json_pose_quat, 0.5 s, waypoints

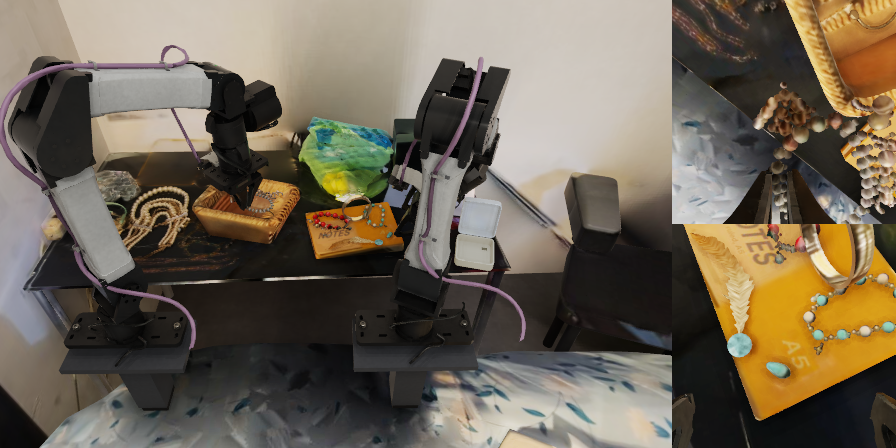R 254 -260 75, 16 62 -77, 96 -28 -2, 85. L 209 60 160, 5 -2 -100, 73 -68 5, 7. Camera -490 -121 713, 75 1 -66, 0 -100 -1
{"right": {"position": [0.254, -0.260, 0.075], "rotation": [0.212, -0.754, -0.562, -0.266], "gripper": 0.085}, "left": {"position": [0.209, 0.060, 0.160], "rotation": [0.020, 0.916, 0.401, 0.017], "gripper": 0.007}}

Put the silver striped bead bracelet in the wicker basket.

{"right": {"position": [0.255, -0.260, 0.076], "gripper": 0.086}, "left": {"position": [0.305, 0.115, 0.162], "rotation": [0.019, 0.995, 0.086, 0.038], "gripper": 0.000}}
